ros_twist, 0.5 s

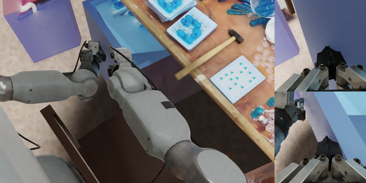R 433 245 -162, 29 53 -80, 88 -48 0, 0. L 453 447 -303, 55 63 -55, 75 -66 0, 0. Camera 171 -198 777, 24 32 -92, 80 -60 0

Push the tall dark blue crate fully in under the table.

right_twist: {linear: {x: 0.010, y: -0.006, z: 0.003}, angular: {x: 0.00, y: 0.00, z: 0.00}}
right_gripper: {position: 0.000}
left_twist: {linear: {x: 0.007, y: -0.007, z: 0.003}, angular: {x: 0.00, y: 0.00, z: 0.00}}
left_gripper: {position: 0.000}
